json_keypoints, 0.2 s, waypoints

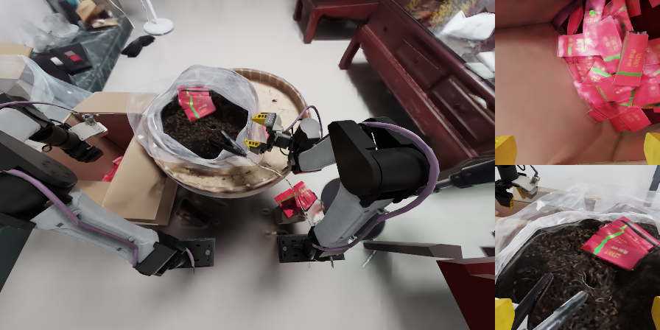R 372 -28 566, 36 93 2, 91 -35 22, 80. L 367 588 492, 30 31 -90, -57 -70 -43, 75. Camera 49 8 981, 42 -4 -91, -4 -100 2
{"right": {"points": [329.6, -139.6, 564.1, 326.8, -10.0, 555.4, 417.9, -45.1, 577.1]}, "left": {"points": [331.2, 551.1, 600.1, 340.3, 554.3, 471.3, 394.5, 621.3, 512.2]}}

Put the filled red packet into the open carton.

{"right": {"points": [329.6, -139.6, 564.2, 326.7, -9.9, 555.3, 418.0, -45.2, 577.1]}, "left": {"points": [321.2, 545.4, 618.9, 334.4, 540.3, 490.5, 390.5, 607.4, 529.1]}}
